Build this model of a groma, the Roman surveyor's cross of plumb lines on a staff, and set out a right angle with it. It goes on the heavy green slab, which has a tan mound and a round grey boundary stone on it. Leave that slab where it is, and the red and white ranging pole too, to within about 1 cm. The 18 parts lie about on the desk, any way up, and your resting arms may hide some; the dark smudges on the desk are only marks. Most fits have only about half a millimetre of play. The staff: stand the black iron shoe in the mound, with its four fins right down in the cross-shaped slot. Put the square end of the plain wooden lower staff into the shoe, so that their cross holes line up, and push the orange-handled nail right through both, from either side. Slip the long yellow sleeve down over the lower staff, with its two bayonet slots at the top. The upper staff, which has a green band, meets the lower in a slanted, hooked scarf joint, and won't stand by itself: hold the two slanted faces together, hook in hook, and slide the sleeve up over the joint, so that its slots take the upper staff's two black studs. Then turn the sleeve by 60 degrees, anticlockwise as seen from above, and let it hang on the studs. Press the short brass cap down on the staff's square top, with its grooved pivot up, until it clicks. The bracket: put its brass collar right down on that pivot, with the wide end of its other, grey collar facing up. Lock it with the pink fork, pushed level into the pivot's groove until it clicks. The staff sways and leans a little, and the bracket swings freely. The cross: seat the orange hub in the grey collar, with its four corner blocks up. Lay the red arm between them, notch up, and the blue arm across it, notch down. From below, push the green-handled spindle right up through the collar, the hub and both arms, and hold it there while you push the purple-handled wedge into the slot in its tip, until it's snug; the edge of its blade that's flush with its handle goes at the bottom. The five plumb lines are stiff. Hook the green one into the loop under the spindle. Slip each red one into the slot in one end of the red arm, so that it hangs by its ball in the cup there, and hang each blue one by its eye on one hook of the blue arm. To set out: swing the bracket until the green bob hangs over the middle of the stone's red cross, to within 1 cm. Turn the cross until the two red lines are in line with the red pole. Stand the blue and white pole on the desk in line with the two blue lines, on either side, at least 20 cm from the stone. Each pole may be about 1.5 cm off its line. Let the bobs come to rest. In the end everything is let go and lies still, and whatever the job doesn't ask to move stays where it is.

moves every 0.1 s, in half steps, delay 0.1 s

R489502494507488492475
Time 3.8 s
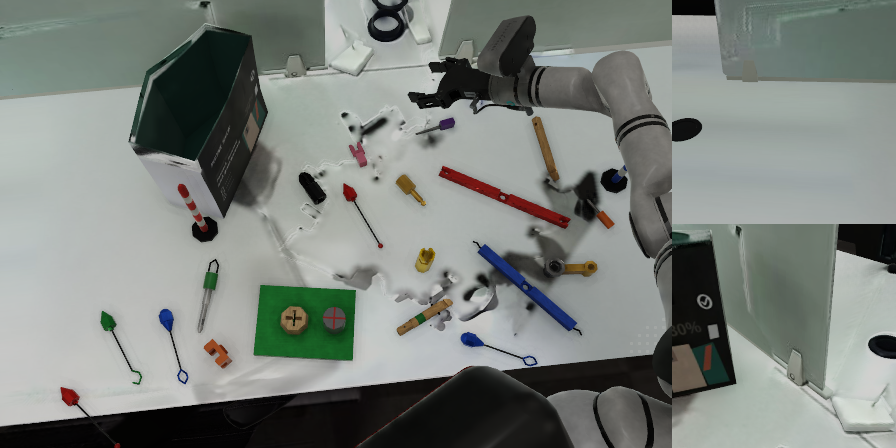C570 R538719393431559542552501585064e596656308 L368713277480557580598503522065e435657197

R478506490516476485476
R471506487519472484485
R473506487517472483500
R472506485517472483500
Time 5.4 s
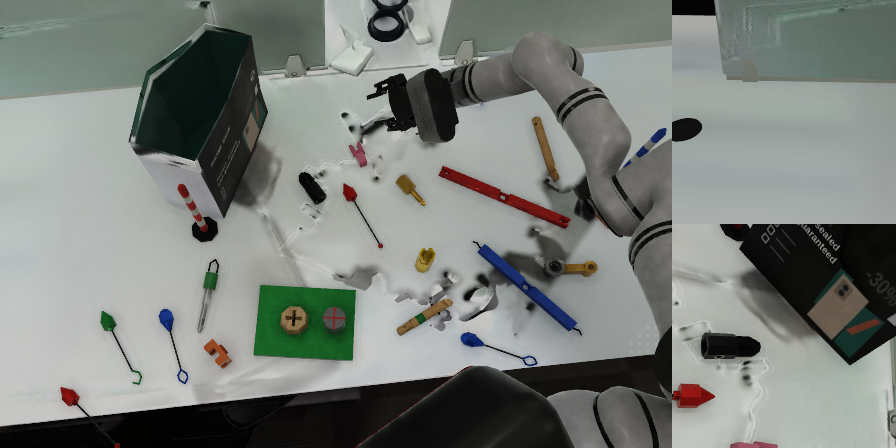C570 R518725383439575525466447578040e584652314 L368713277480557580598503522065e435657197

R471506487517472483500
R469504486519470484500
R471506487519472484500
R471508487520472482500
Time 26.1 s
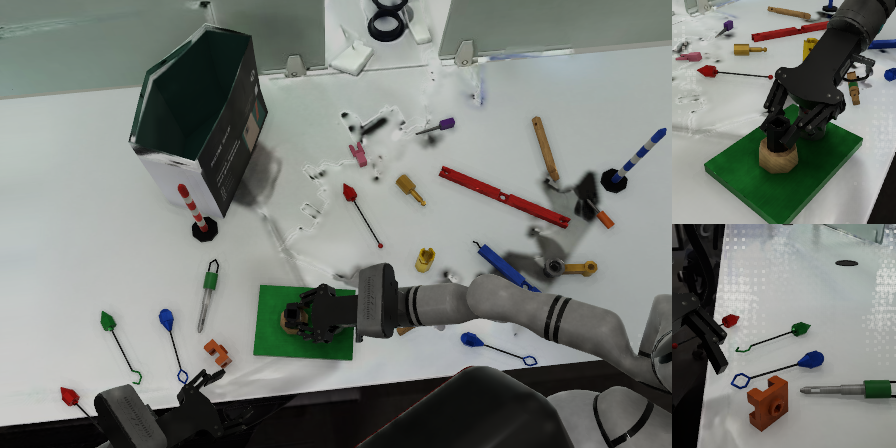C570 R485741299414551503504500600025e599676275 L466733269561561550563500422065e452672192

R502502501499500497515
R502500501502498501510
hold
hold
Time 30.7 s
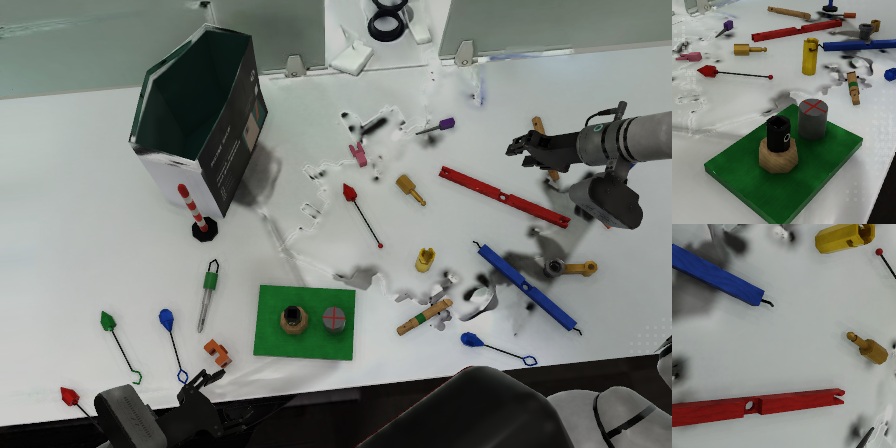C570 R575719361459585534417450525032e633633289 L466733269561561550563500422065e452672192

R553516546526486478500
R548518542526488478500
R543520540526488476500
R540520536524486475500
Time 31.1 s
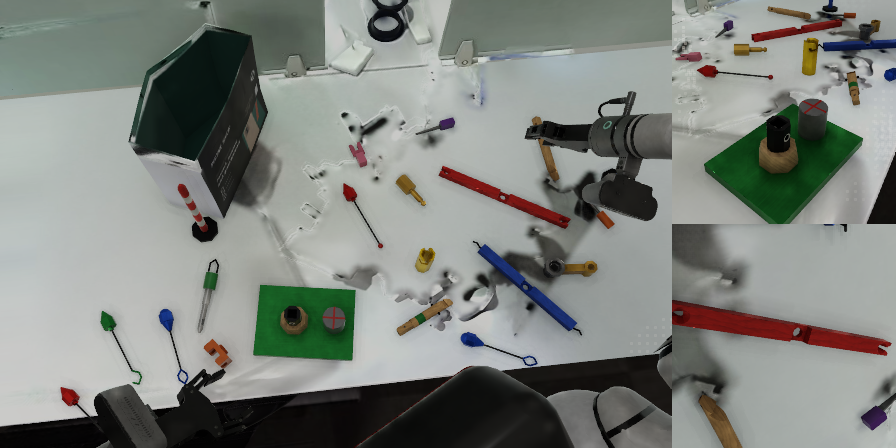C570 R585722370468583546408461507032e633635288 L466733269561561550563500422065e452672192

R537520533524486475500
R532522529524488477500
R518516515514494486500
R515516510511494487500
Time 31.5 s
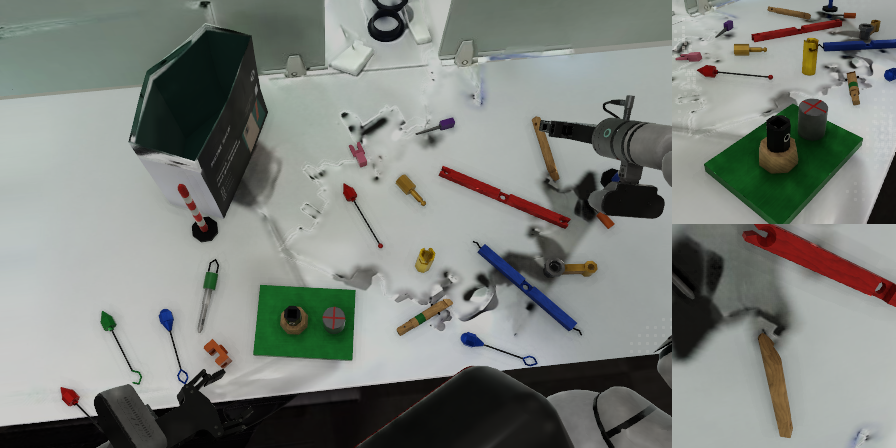C570 R593725377478579557403477494032e633639286 L466733269561561550563500422065e452672192

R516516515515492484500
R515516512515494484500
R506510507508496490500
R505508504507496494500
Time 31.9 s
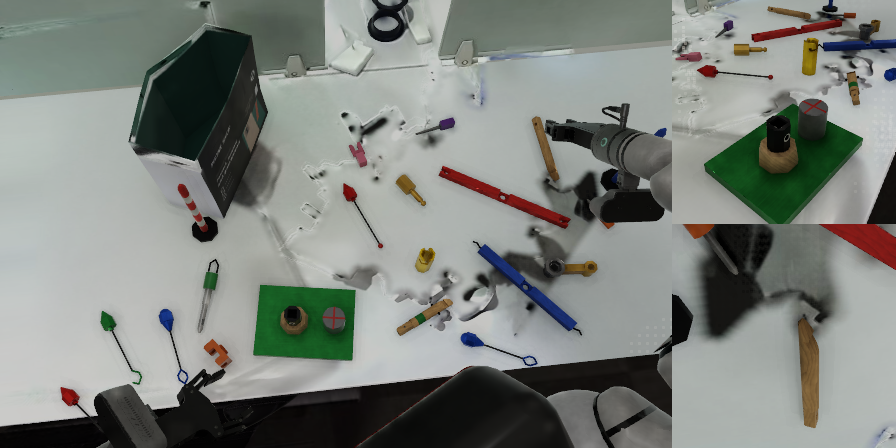C570 R596728380483575564401488488032e631644284 L466733269561561550563500422065e452672192

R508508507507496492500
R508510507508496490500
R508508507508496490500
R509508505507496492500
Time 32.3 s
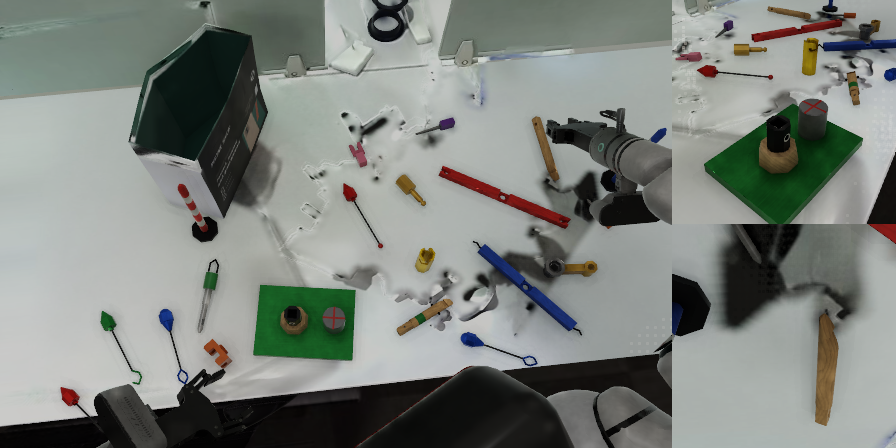C570 R598730381486573567401494485032e630647282 L466733269561561550563500422065e452672192

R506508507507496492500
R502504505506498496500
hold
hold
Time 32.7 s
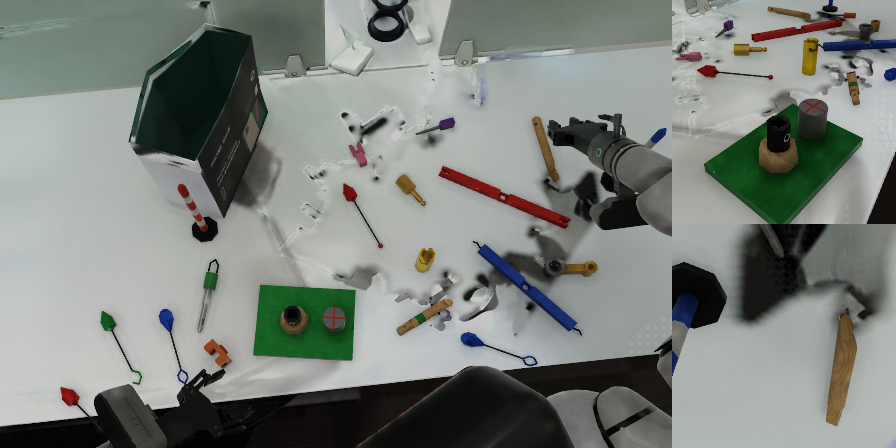C570 R599731382488571570401500483032e629651281 L466733269561561550563500422065e452672192

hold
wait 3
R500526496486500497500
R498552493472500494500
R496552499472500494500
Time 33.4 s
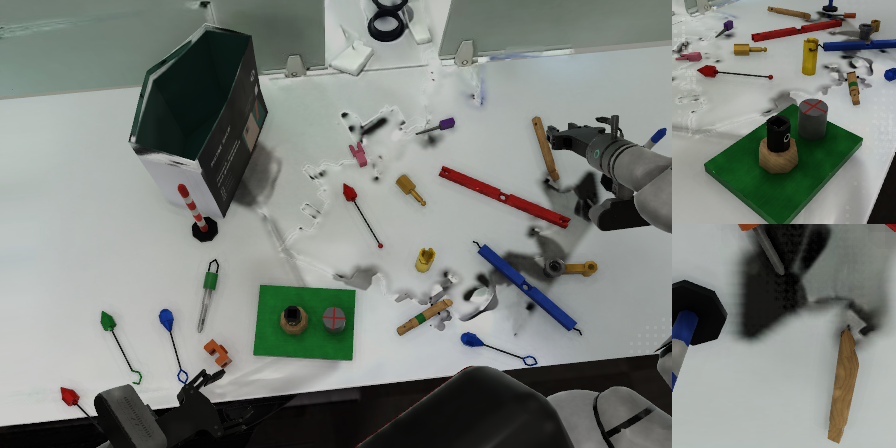C570 R599736380489576564401500483032e628650284 L466733269561561550563500422065e452672192

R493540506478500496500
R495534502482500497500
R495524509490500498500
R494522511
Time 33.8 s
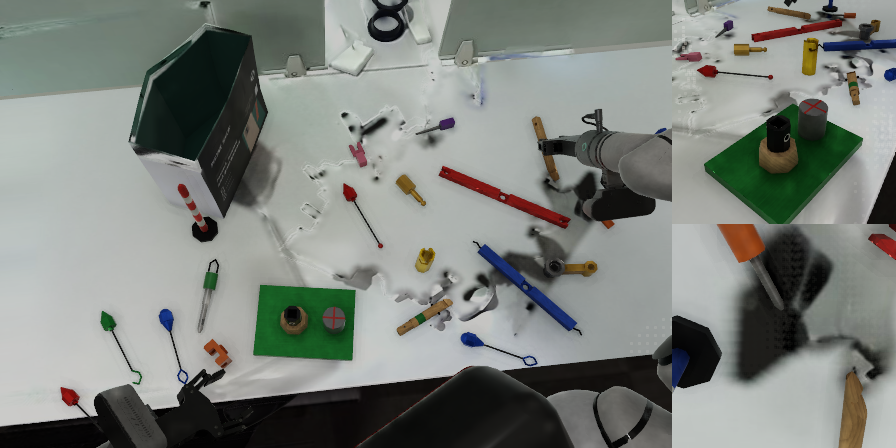C570 R599745381492585552401501483032e623647295 L466733269561561550563500422065e452672192

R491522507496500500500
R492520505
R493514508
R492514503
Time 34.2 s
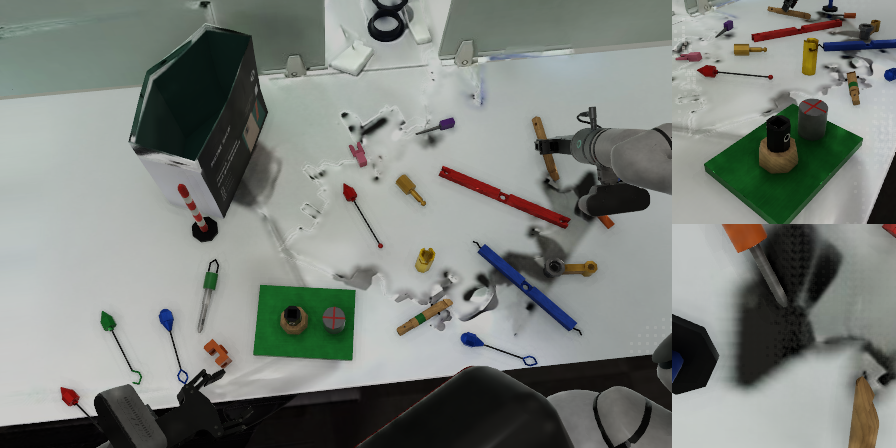C570 R599749382492586550401501483032e619649299 L466733269561561550563500422065e452672192

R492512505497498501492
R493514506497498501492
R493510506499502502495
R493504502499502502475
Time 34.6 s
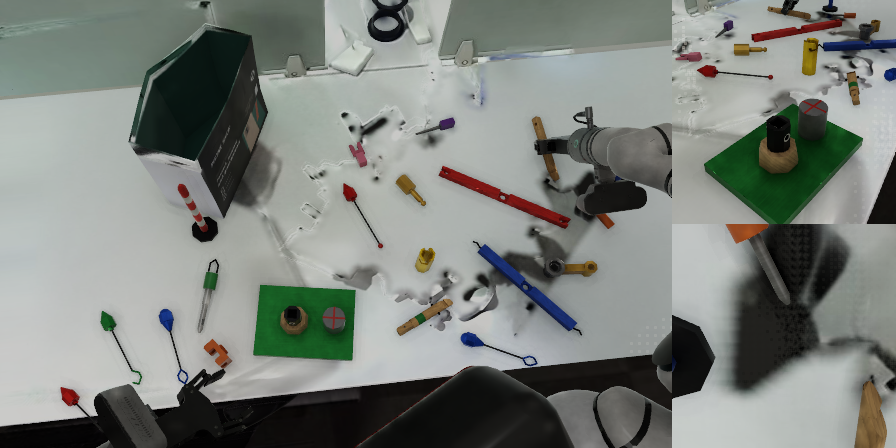C570 R599752383492587549402501483025e616650300 L466733269561561550563500422065e452672192

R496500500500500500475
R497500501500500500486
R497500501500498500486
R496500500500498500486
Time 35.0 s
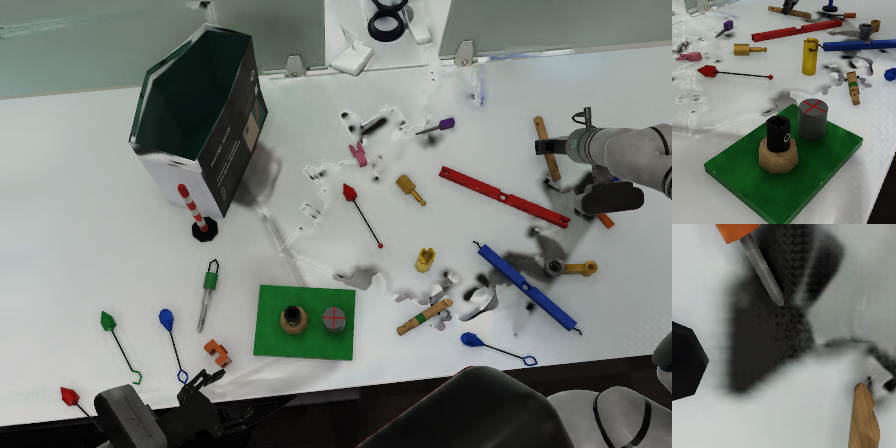C570 R599752384492587549401501483015e616651300 L466733269561561550563500422065e452672192

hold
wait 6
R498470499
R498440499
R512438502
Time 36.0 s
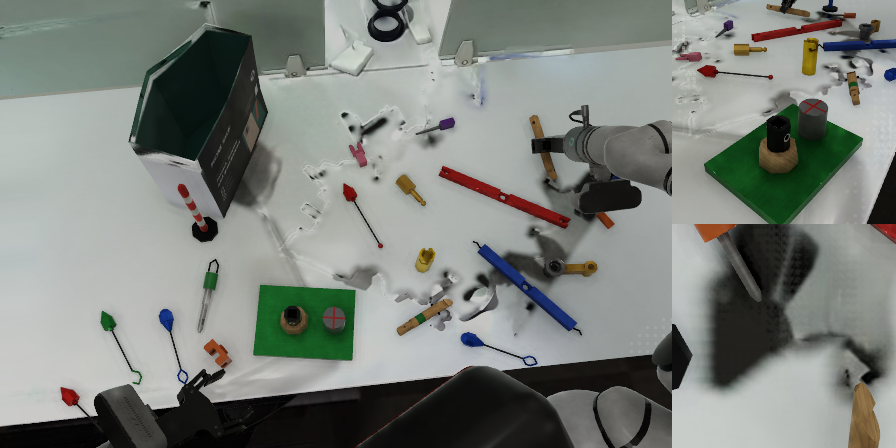C570 R596748383490587549401499483015e617648300 L466733269561561550563500422065e452672192

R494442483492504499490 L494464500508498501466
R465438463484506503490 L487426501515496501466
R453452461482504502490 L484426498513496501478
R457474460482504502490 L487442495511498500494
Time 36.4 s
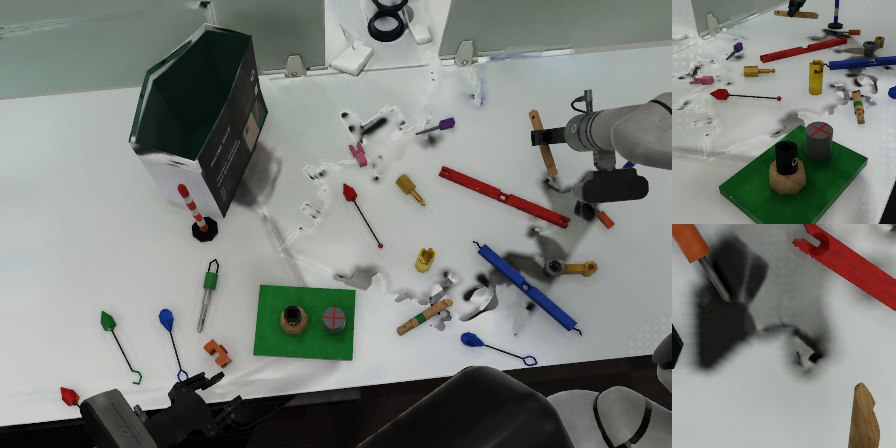C570 R591737378491590542401496486015e622640301 L465724269560558555565505424034e453672189

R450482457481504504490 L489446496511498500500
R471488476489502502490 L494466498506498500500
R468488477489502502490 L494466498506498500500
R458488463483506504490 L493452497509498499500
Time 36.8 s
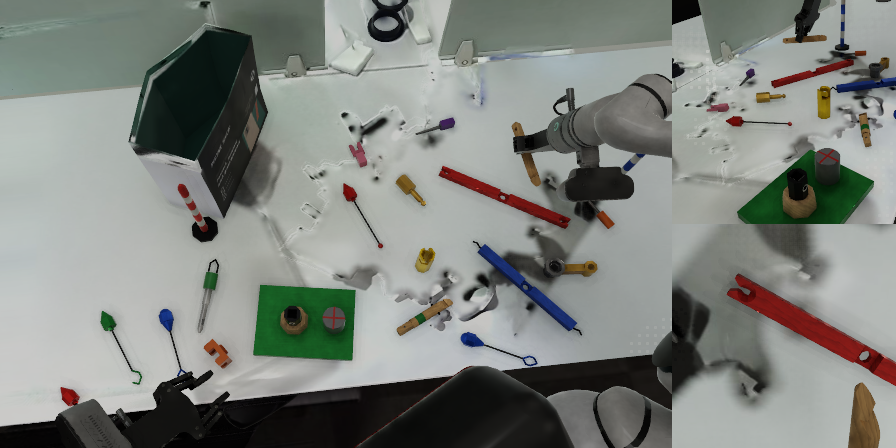C570 R582734371489594533401493488015e621637304 L463715269559555559566510425031e452672185

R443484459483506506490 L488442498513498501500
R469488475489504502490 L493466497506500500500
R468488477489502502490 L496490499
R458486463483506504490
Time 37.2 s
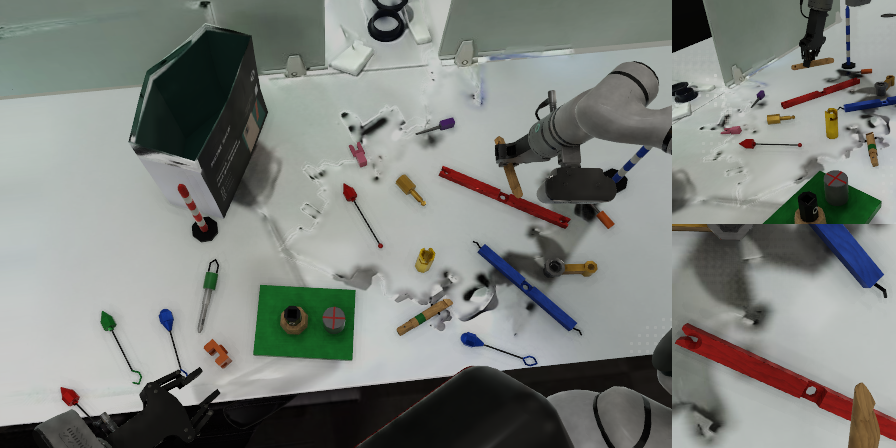C570 R574732364488597523401489493015e618636307 L461706269559551563566514427031e452671183

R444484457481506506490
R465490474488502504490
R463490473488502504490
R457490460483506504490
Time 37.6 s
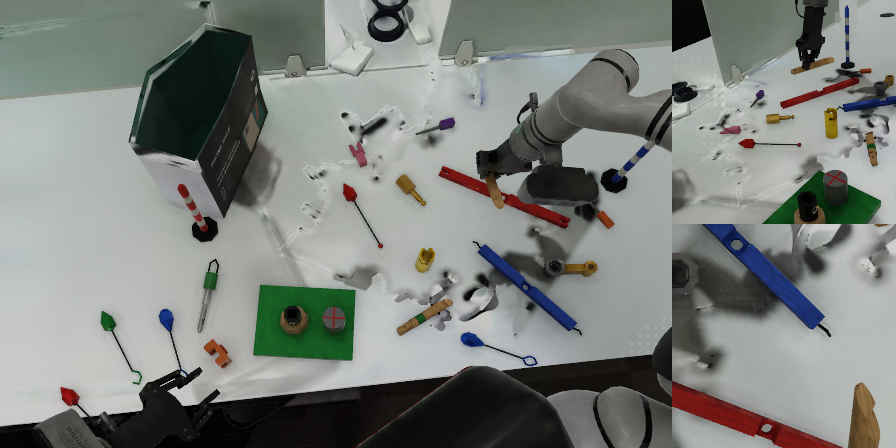C570 R565730357485598513401485498015e614635311 L461706269559551563566514426031e452671183

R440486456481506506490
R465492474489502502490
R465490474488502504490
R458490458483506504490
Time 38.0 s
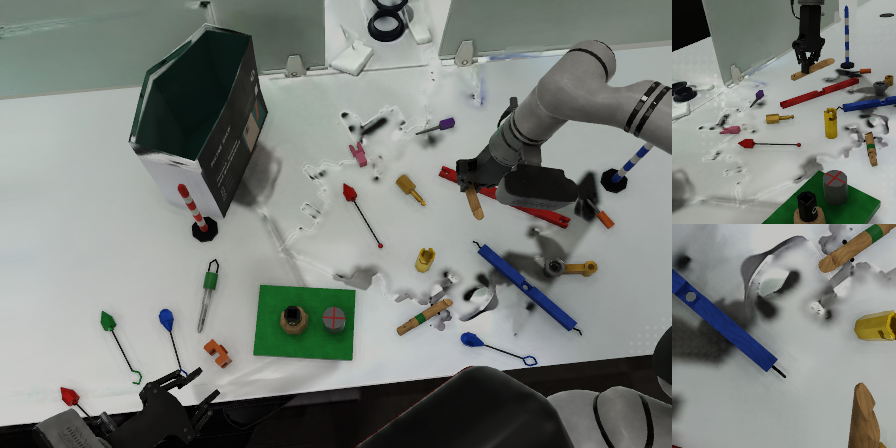C570 R556728349483599501402483504015e609636314 L461706269559551563566514426031e452671183

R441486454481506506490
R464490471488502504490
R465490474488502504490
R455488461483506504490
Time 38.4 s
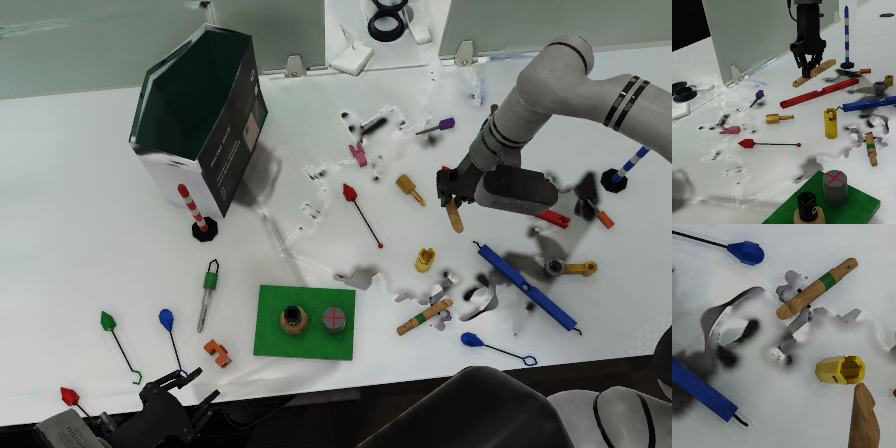C570 R547726341480598491402481509015e604637316 L461706269559551563566514426031e452671183

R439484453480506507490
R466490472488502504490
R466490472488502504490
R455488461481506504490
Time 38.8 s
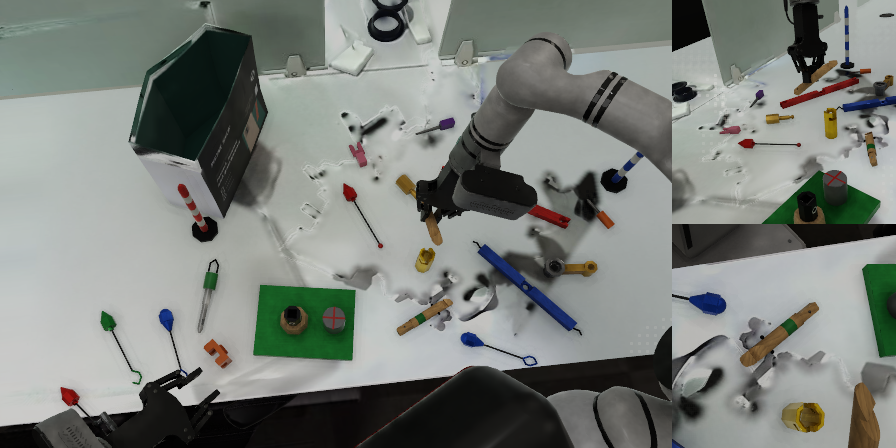C570 R538723334477595481403479514015e599638317 L461706269559551563566514426031e452671183

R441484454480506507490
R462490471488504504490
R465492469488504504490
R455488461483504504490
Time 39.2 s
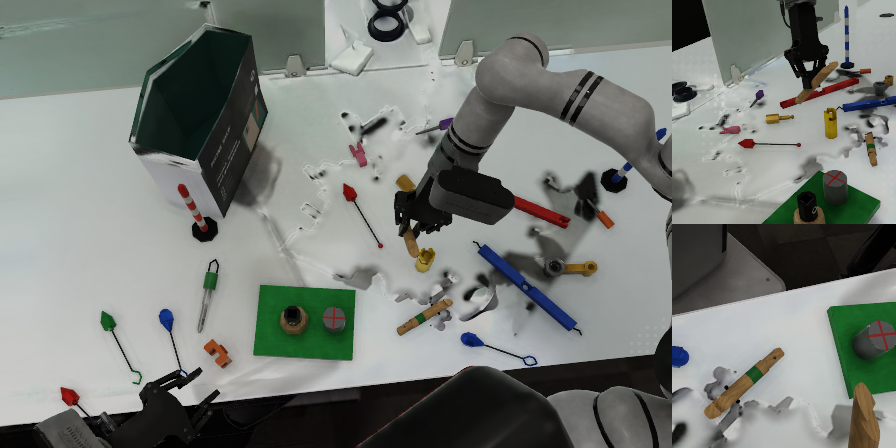C570 R529721326473592472405478521015e593640319 L461706269559551563566514426031e452671183

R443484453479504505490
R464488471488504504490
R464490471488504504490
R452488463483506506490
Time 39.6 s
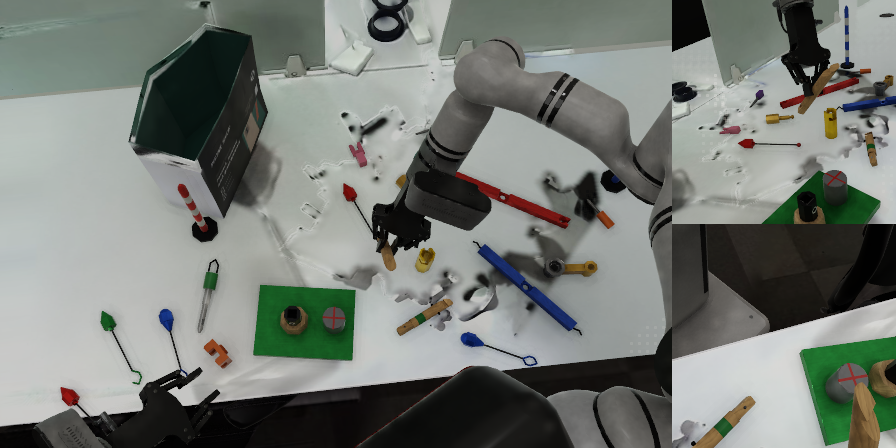C570 R521719319470588463406478526015e588641319 L461706269559551563566514426031e452671183

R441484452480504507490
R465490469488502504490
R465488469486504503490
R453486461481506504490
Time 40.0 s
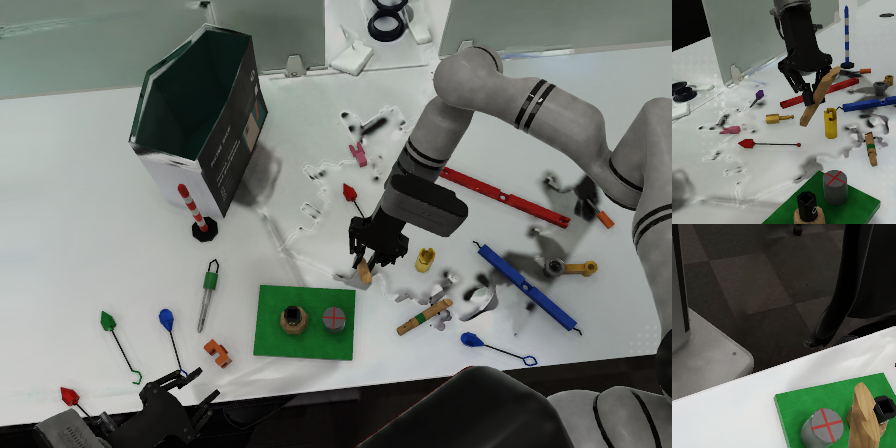C570 R512717312465582455408478531015e582644319 L461706269559551563566514426031e452671183

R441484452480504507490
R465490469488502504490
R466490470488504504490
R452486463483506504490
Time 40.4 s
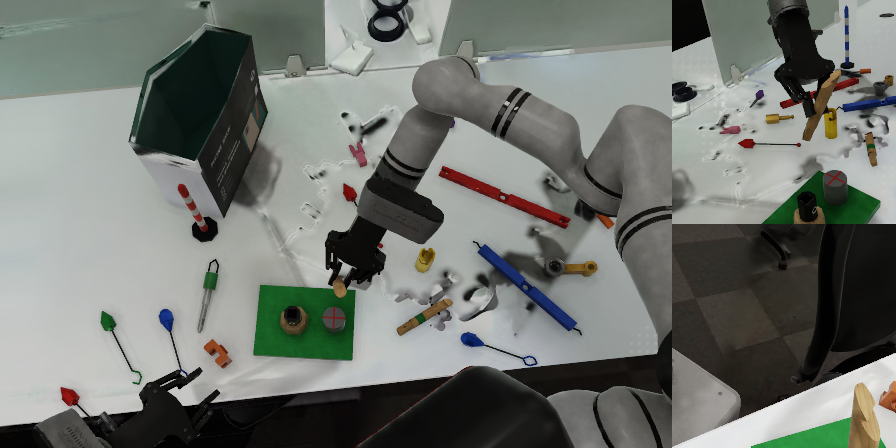C570 R503715304462576447409479537015e577646318 L461706269559551563566514426031e452671183

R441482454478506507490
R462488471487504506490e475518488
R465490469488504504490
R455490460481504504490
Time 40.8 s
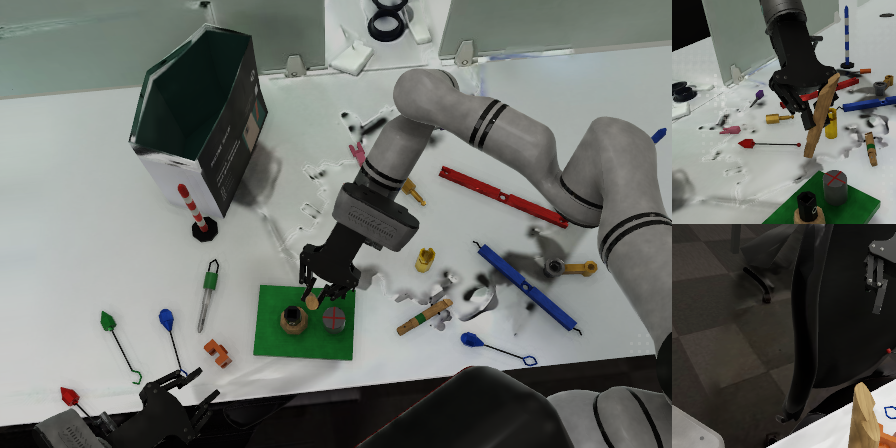C570 R494712297457568441412481542015e571649316 L461706269559551563566514426031e452671183

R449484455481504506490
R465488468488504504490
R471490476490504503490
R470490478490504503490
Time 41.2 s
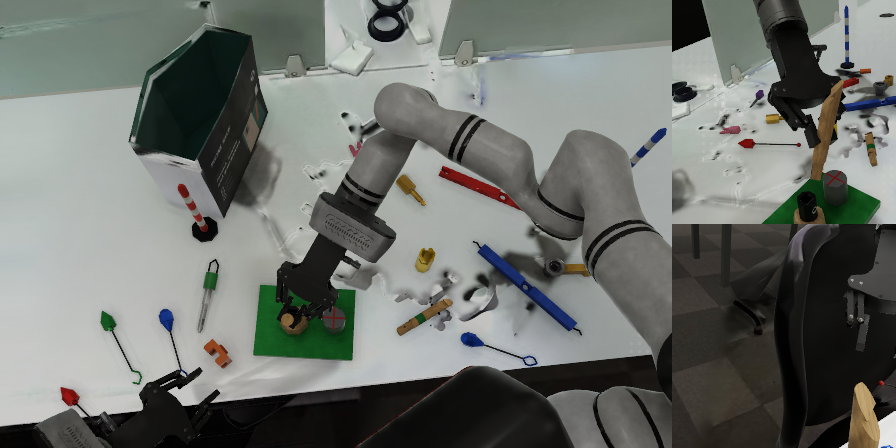C570 R486710290454560435413484547015e566651313 L461706269559551563566514426031e452671183

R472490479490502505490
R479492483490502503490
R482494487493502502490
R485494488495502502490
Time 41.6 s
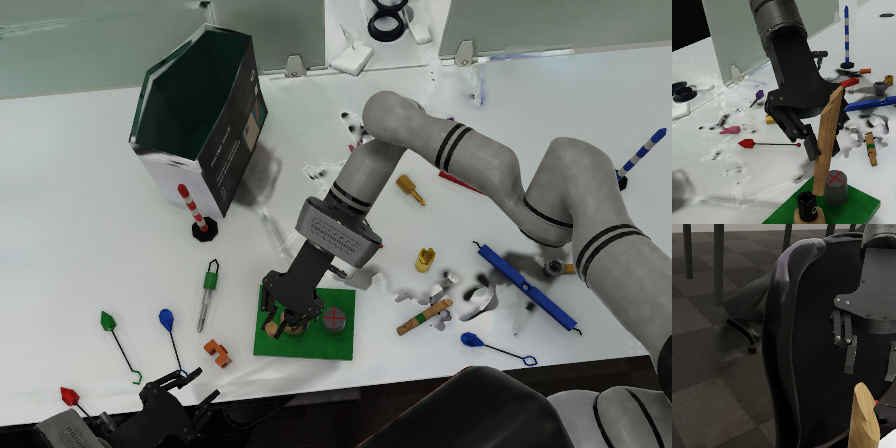C570 R481709286452556433414485549015e562652312 L461706269559551563566514426031e452671183

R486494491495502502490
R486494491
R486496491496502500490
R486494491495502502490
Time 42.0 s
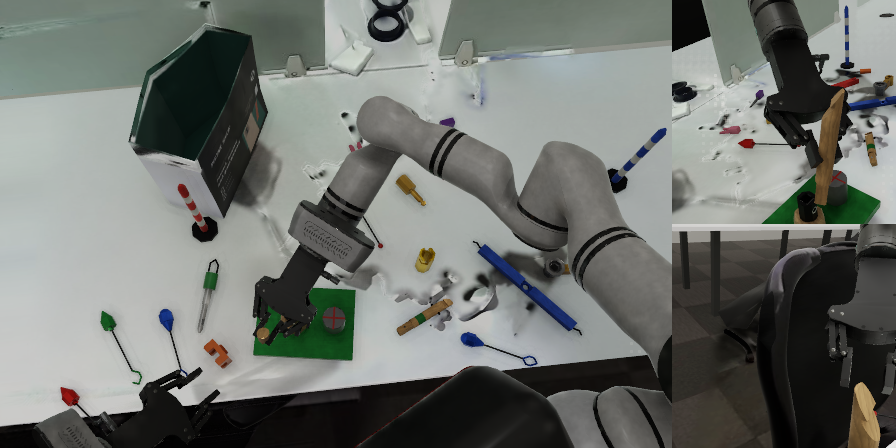C570 R478708284451553431415486550015e561653311 L461706269559551563566514426031e452671183

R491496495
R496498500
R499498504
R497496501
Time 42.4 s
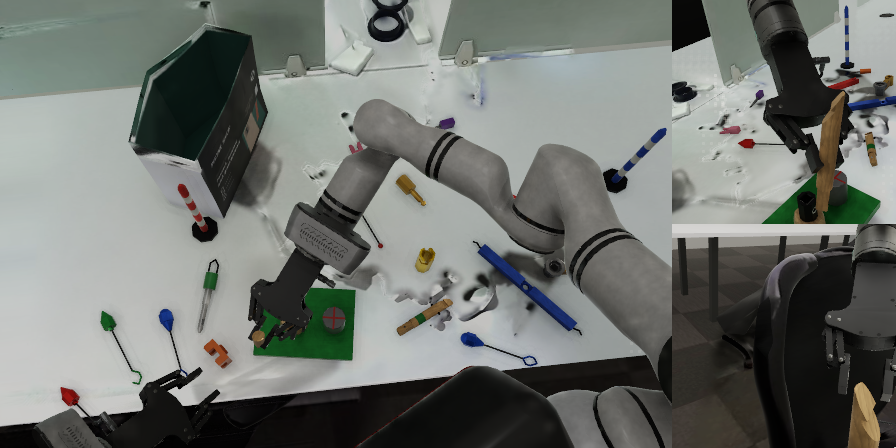C570 R477708283450552431415486551015e560653310 L461706269559551563566514426031e452671183

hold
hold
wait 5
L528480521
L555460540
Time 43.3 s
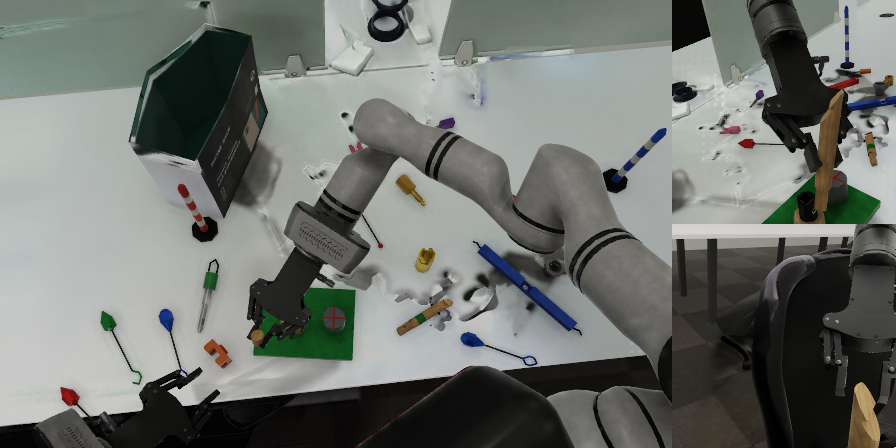C570 R477708283450552431415486551015e559653310 L462705269559551563567513427031e452671184

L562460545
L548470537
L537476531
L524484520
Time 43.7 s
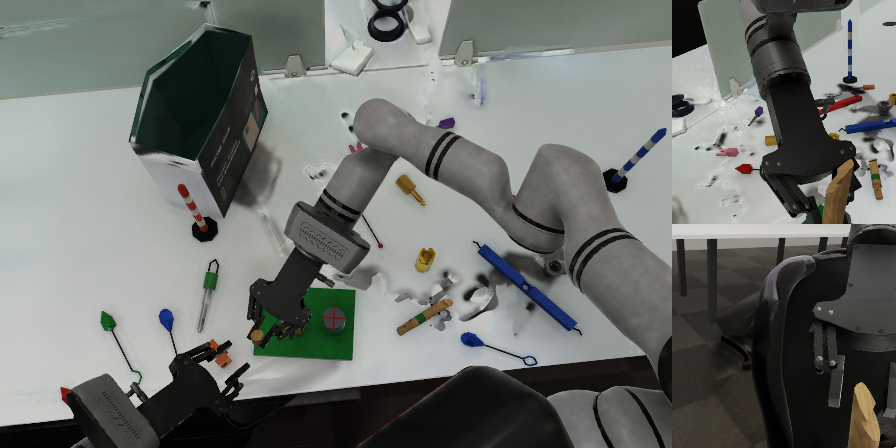C570 R477708283449552431415486551015e559653310 L472698277559551562567513427031e454673187

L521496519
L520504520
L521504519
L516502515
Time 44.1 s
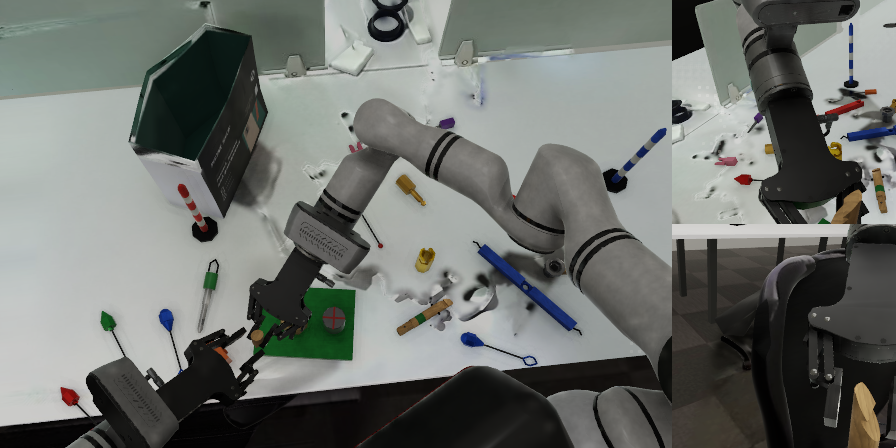C570 R477708283449552431415486551015e559653310 L476697280559551562566513426031e456674189

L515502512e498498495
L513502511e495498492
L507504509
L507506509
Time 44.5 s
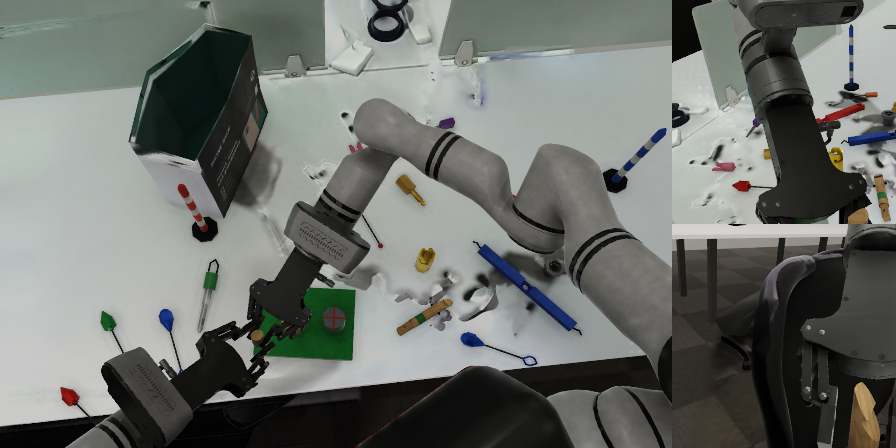C570 R477708283449552431415486551015e559653310 L479698283559551562566514426031e456674190

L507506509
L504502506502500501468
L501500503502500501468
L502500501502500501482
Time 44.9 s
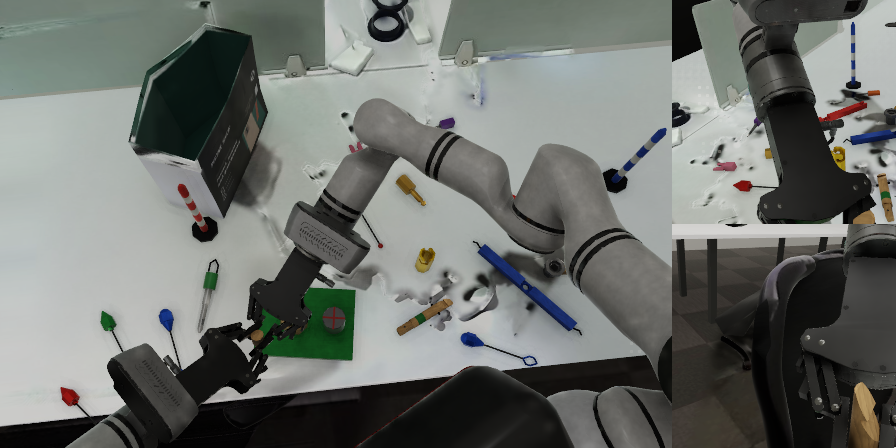C570 R477708283450552431415486551015e559653310 L480699284559551563566514426017e456674190

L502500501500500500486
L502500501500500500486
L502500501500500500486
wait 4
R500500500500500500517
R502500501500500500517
